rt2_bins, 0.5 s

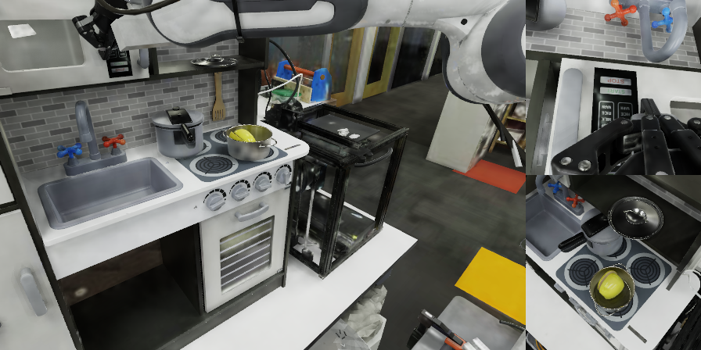R 766 329 266, 72 11 -69, -16 99 0, 0. Camera 87 522 377, 65 -58 -49, -65 -76 4

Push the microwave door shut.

0 98 115 122 129 128 127 133
